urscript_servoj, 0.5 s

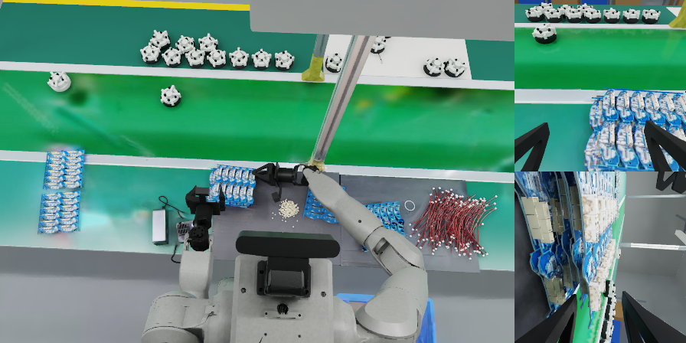R joints -28 -29 59 76 66 43 -12, 532 79 68, 6 97 -22, 2 22 98, 42. L joints -32 4 2 -126 5 27 -1, 438 247 145, 92 0 -39, 1 -100 0, 89. Camera 41 45 1424, 35 2 -94, 5 -100 0
servoj([-0.4893, -0.5145, 1.0274, 1.3301, 1.1567, 0.7512, -0.2118]) # right
rq_move(137) # right
servoj([-0.5544, 0.0706, 0.0356, -2.1973, 0.0842, 0.4747, -0.0120]) # left
rq_move(3) # left

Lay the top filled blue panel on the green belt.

servoj([-0.4977, -0.5206, 1.0492, 1.2992, 1.1725, 0.7417, -0.4170]) # right
rq_move(255) # right
servoj([-0.5525, 0.0687, 0.0310, -2.1990, 0.0815, 0.4790, -0.0151]) # left
rq_move(4) # left
